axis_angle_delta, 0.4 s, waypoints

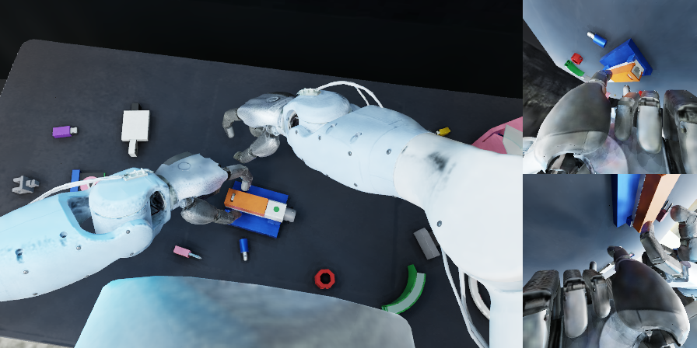R 512 47 49, -20 39 -90, -95 -29 9, 39, tips -56 -69 199, -52 -115 199, -27 -76 98, -7 -80 92, 11 -87 83. L 398 36 64, -10 -49 -87, 98 -20 1, 39, tips -50 73 198, -49 121 198, -22 76 100, -3 78 94, 16 85 83. Camera 201 -15 773, 33 2 -94, 5 -100 0

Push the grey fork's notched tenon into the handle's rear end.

right position: 0.0 0.0 0.0; rotation: -0.59 -0.74 -0.32 0.1; gripper: 4.1; thumb: 0.0 0.0 0.0; index: 0.0 0.0 0.0
left position: -3.4 13.1 4.8; rotation: 0.96 -0.06 0.27 20.3; gripper: 4.1; thumb: 0.0 0.0 0.0; index: 0.0 0.0 0.0
